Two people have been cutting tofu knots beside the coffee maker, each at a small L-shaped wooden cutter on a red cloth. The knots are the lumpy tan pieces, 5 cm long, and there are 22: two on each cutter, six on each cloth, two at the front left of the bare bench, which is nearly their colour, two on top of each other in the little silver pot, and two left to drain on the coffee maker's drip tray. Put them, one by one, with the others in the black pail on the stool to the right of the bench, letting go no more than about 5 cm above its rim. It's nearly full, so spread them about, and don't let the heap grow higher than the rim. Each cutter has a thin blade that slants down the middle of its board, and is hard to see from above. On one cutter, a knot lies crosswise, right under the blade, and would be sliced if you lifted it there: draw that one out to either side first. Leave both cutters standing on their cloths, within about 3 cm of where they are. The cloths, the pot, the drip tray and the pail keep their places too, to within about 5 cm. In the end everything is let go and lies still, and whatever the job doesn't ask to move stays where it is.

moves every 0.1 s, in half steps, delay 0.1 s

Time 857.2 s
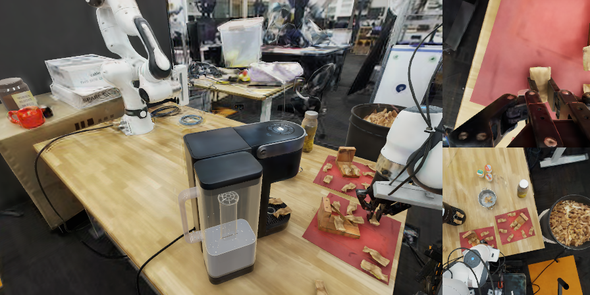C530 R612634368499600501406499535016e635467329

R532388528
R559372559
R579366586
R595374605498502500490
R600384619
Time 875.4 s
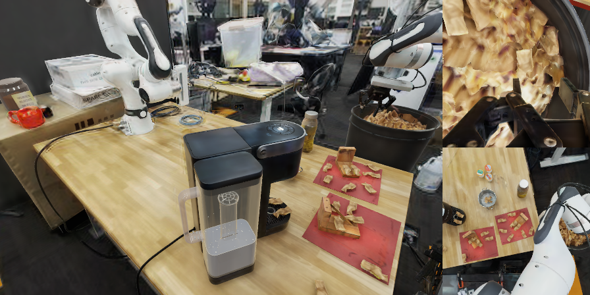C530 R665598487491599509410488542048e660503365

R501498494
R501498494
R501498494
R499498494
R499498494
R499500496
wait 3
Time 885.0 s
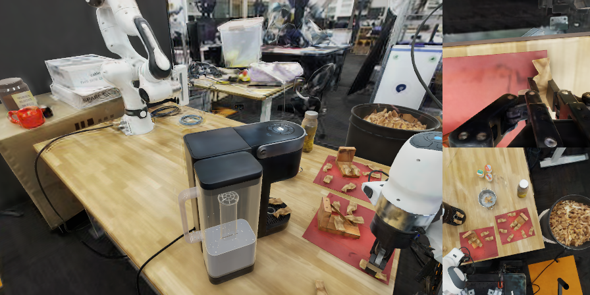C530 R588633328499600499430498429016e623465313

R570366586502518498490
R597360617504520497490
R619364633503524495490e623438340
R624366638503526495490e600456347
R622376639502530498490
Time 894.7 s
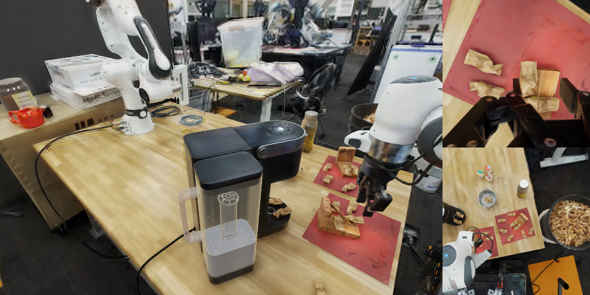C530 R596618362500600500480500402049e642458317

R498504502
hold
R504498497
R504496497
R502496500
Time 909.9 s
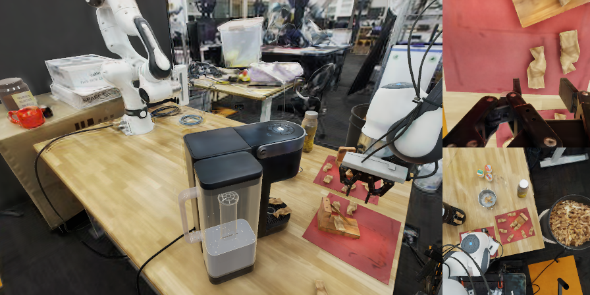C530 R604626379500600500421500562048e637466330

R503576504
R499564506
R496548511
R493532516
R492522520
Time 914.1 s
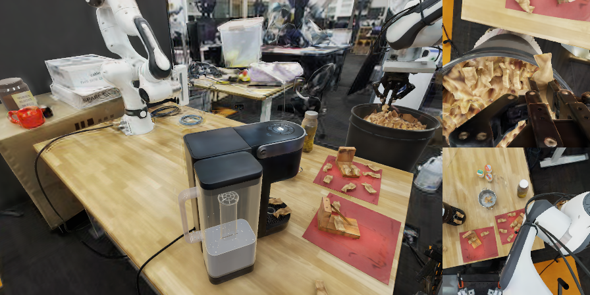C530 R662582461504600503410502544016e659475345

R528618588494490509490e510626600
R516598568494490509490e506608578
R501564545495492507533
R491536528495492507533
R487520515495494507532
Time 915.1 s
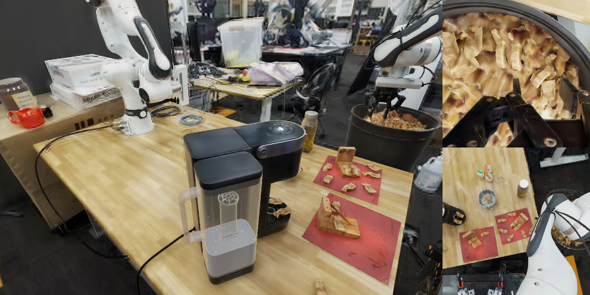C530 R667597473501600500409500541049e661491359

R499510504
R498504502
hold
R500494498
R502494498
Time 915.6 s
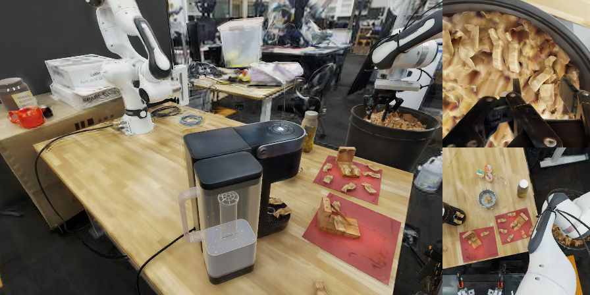C530 R666599474500600499408500539049e661493360

R501496496
R501498496
R501498496
R501498496
R501498496
R499498496
R499498496
R499498496
R499498496
R499498496
R499498496
R499498496
R499498496
R499498496
R499500496
R499500496
hold
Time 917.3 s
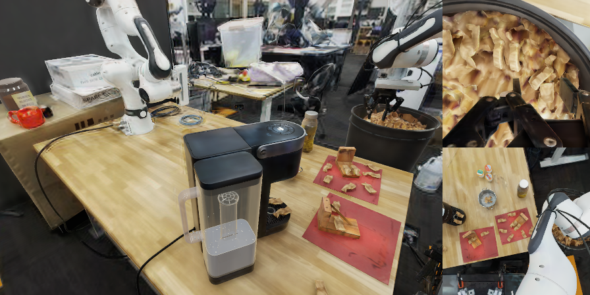C530 R667598473500600499408500539049e661493360

hold
hold
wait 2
R496480491
R492460479
R481436457502502500500
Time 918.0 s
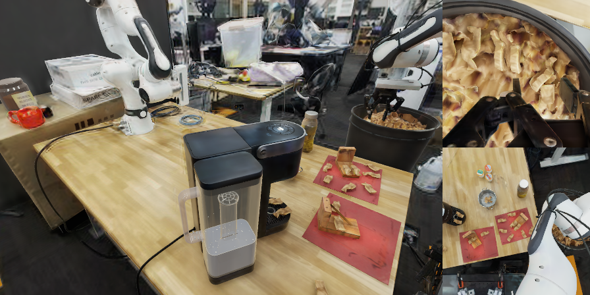C530 R666596472500600499408500539049e660489357

R473420436
R450428402
R430444377500506500500
R408476357502506500500
R394500348504506499500
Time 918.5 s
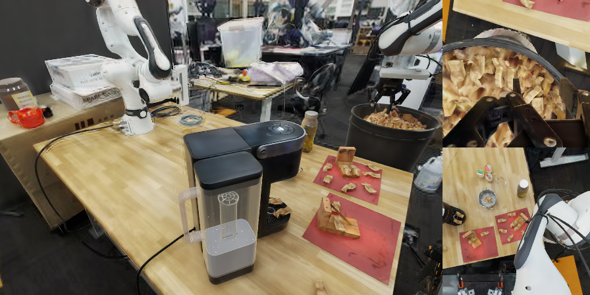C530 R657586458499600498408500540049e657477347

R387520345504506499500
R385530348505506497500
R389534353505506497500
R392536361507506496500
R393538367507506496500
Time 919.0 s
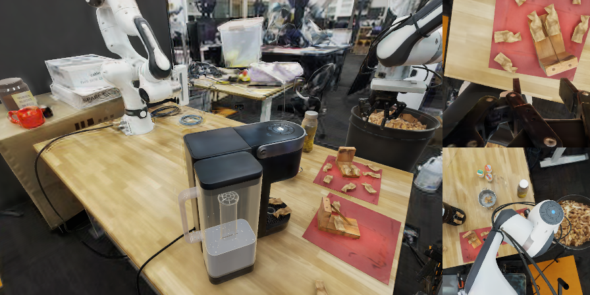C530 R634592429499600496410500543049e651464332

R395540374507506496500
R394542379507506496500
R393546383510506498500
R392550389510506498500
R390556392510506500500
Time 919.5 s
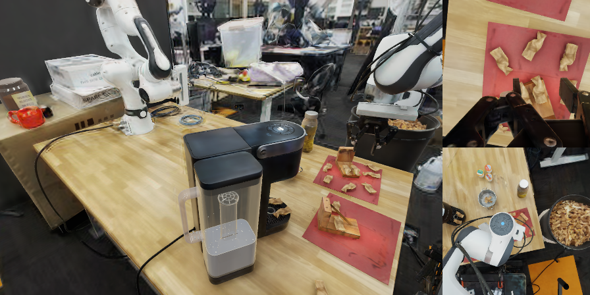C530 R613603403500600496411502546049e646460323

R390564398508506500500
R390572402508504500500
R403580424506504501500
R413590442506502501500
R435586472504502501500
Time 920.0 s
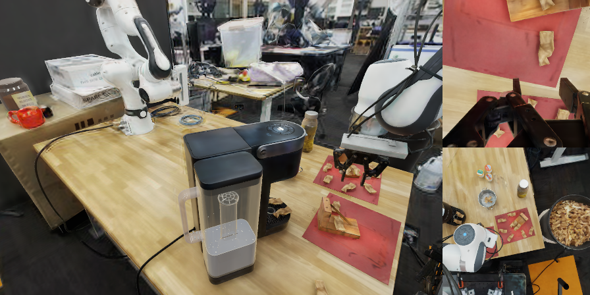C530 R595617379501600498412502548049e639462323

R452580495
R469556517505502503500
R477536529505502503500
R479518535507502503500e475520519
R477510537507500503500e478516515
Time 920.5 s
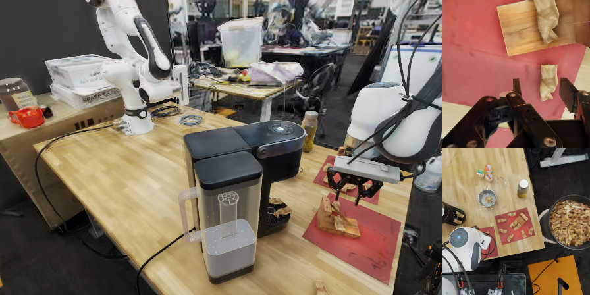C530 R593624375501600498413502548049e634465327

R475506536507500503500
R471506530
R477508527
R484510520
R492510510
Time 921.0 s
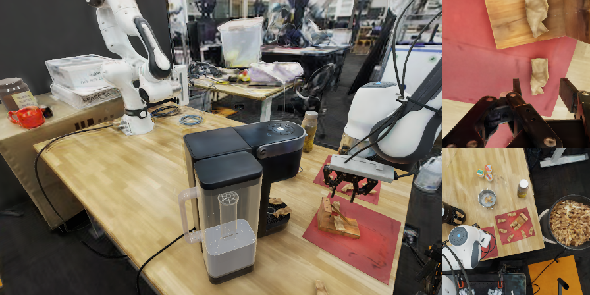C530 R590624379500600501412500548049e632466327

R496506503
hold
R502496498
R502494498
R502494498
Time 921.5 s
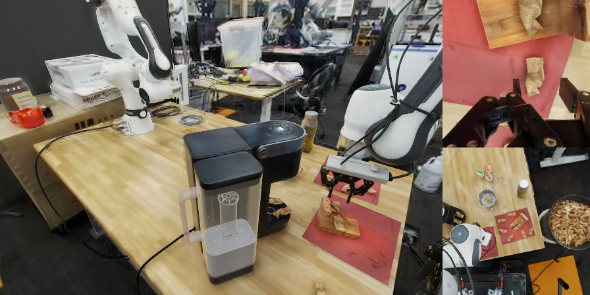C530 R590626380500600500413500549049e631467329

R502494498
R502494498
R502494498
R502494498
R502494498
R502494498
R504494497
R503496495
R503498495
R505500493
R505500495
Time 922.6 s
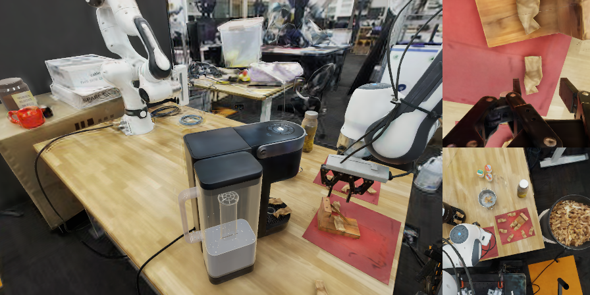C530 R590625380500600501413499549049e631467328

R503500495
hold
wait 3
R500526500
R502550500
R500564500
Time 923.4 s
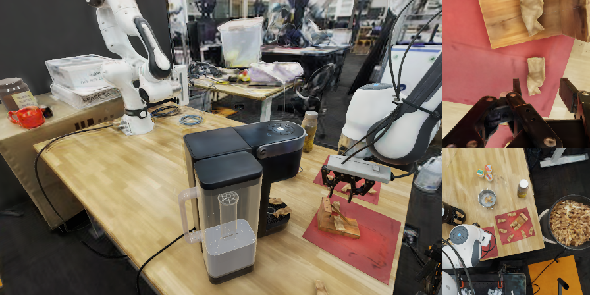C530 R590626379500600500413500549049e631468329

R498576502
R497564507
R494548509
R491532516
R487522519
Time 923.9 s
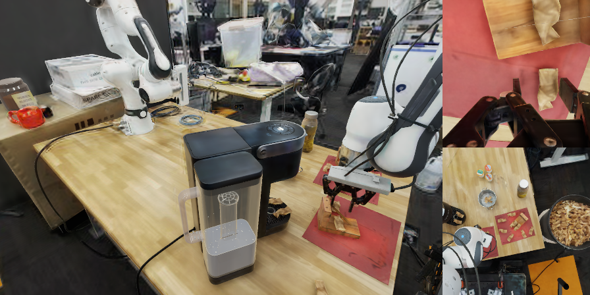C530 R592633377500600499413501549049e628471332

R487518519
R489518517
R493518514500498500460
R496516509500498500460
R497510507500498500460
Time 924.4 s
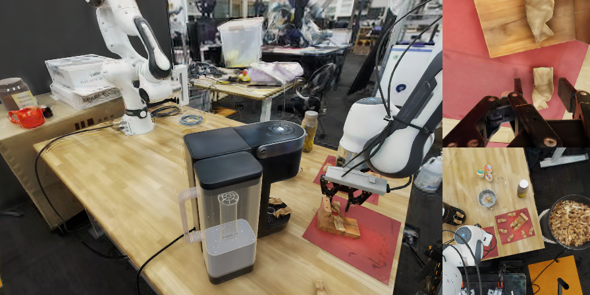C530 R590635379500600500413500549031e627473334

R501504504500498500465
R502498502500500500474
R502496500500500500483
R502496500500500500484
R502496500500500500484
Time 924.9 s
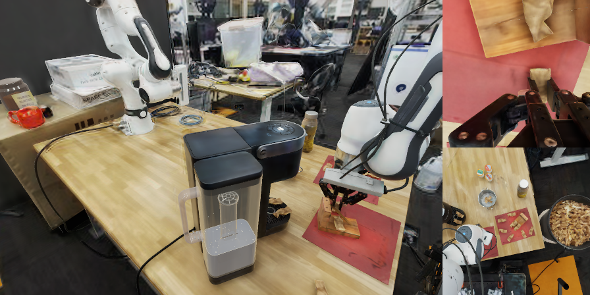C530 R590636380500600500412500548016e627474335

R502496500500500500484
R504496499
R502496500
R502496500
R502496498
R504476501
R507456503
R529430521
R550412533
R582396553
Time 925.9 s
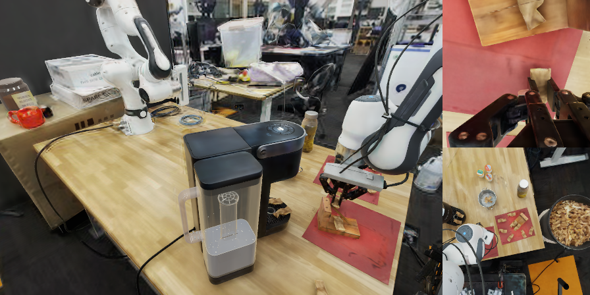C530 R591630384499600502413499550016e631471333

R603388567498494498490
R617384572498494498490
R619386574498492500490
R615392573496492501490
R607396576496492503490
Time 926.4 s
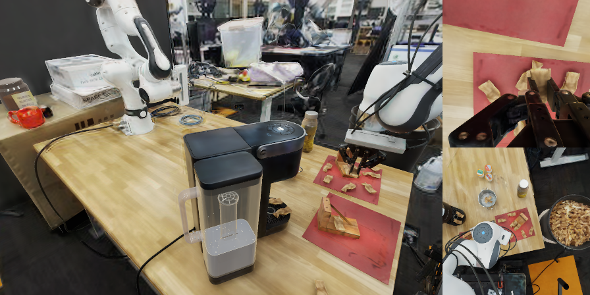C530 R614611402501600504413499550016e644462327

R606404581496492503490
R607408584496492503490
R610418588496490503490
R612424590497490505490
R615434593497490505490
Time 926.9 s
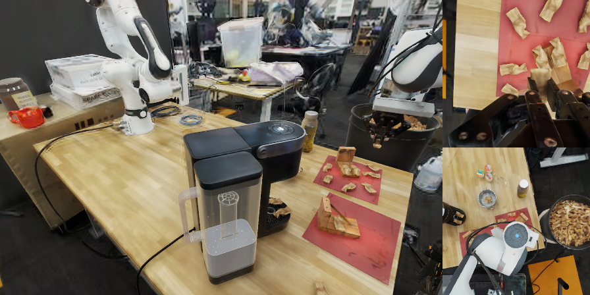C530 R638594420502600506412499548016e653459323

R615442595495490507490
R618456597495490507490
R617470603495490507490
R620488608497490507490
R619500613497490507490
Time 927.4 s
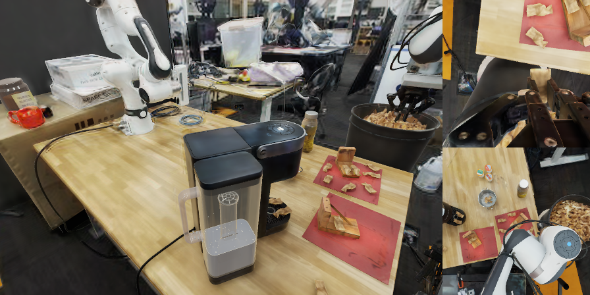C530 R665583437502600508411498546016e659462328

R620512617497490507490
R620520620495490507490
R619530623495490507490
R620536627498490509490
R616550630498488509490
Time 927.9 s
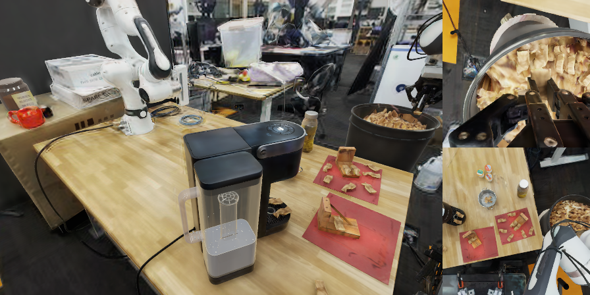C530 R692582455502600509411498546016e666472341

R614560630498488509490e551642618
R598572619498490509490e547650611
R580580610500490508490
R547580589500490508490
R521572571500488508490
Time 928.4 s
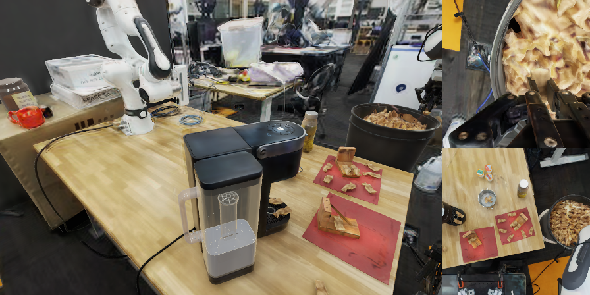C530 R715592471502600509411498545016e675489356

R498550549500490508532
R483530536500490508532
R477514525500490508532
R473506518500490508523
R474506511500492508514
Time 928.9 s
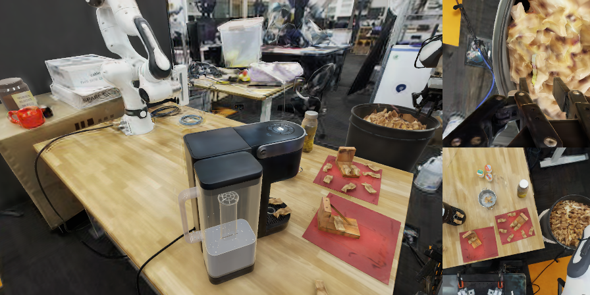C530 R718597477502600509410498544043e678500361

R473510508498492509505
R477512507497492507500
R483512506499494504500
R491508506
R496504503
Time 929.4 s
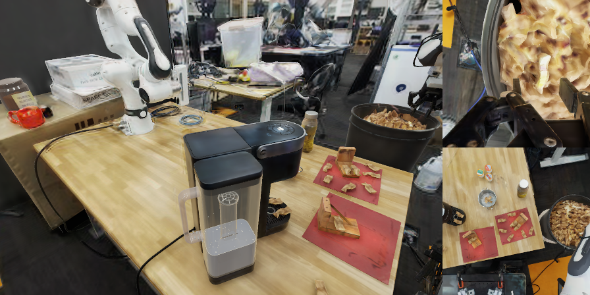C530 R715598478498600509409495540048e678501362

hold
R502496498
R502496498
R501496496
R501496496
R501498496
R501498496
R501498496
R499498496
R499498496
R499498496
R499498496
R499498496
R497498496
R497498496
R497498496
R497498496
R497500496
hold
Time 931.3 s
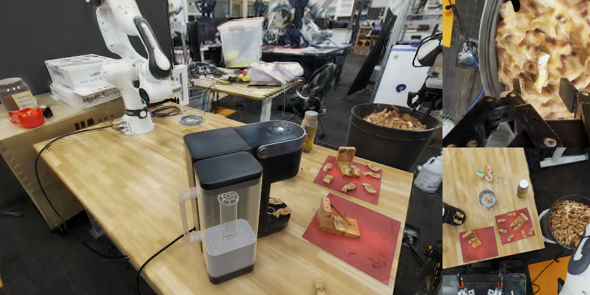C530 R715598478498600509409495540048e678502362

hold
hold
hold
hold
hold
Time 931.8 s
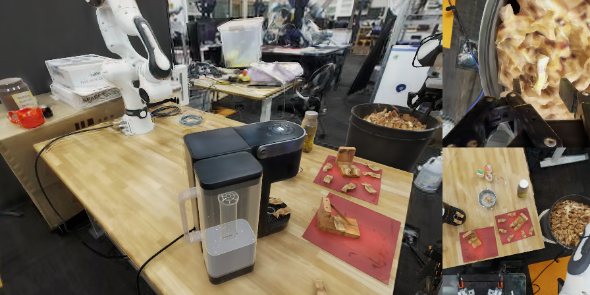C530 R715598477498600508409495540048e677501362

hold
R490482490502496500490
R479466478504492497490
R447448452507478494493
R420436426511466492500
R388438398514452489500
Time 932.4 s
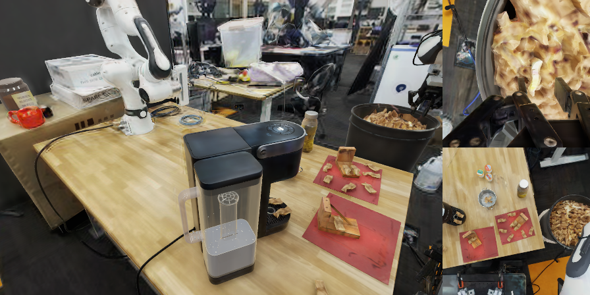C530 R710593475498599511406494535038e674492357

R366446374515442485500
R351466351514430481500
R345498321512422477500
R347532298509416472500
R352554285506412468500
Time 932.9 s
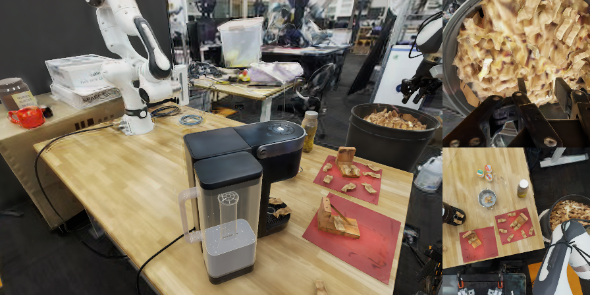C530 R685577463502596527400504496038e665469339

R358562284507406462500
R363548299512402459500
R376518331518402456500
R410490390518426468500
R426478419517436472500
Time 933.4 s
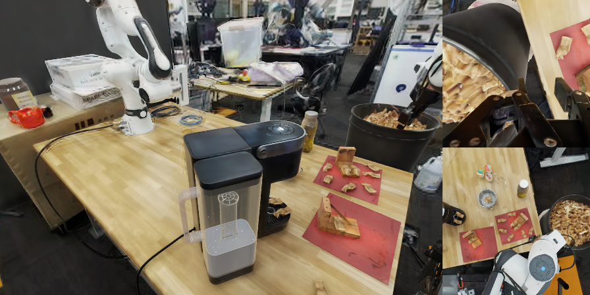C530 R660589427508594533422527444038e659457319

R444474446516450478500
R442478455517450474500
R443484459516454476500
R433486450517446472500
R440486457515452474500
